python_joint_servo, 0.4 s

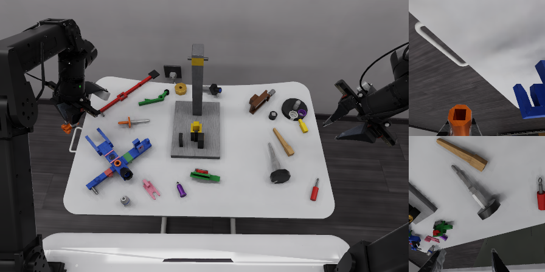R joints -14 100 79 -74 -25 25, 306 -309 187, 1 44 -90, -66 -67 -34, 38. L joints 0 139 114 -86 -15 30, 376 346 75, -39 26 -88, -55 -84 0, 16. Camera 0 -1 700, 48 -2 -88, 1 -100 3
right.servo_j([-0.250, 1.738, 1.387, -1.299, -0.440, 0.437])
right.gripper.move(0.038)
left.servo_j([0.006, 2.427, 1.987, -1.498, -0.265, 0.517])
left.gripper.move(0.016)

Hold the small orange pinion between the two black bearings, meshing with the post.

right.gripper.move(0.039)
left.servo_j([0.044, 2.404, 1.911, -1.538, -0.191, 0.205])
left.gripper.move(0.000)
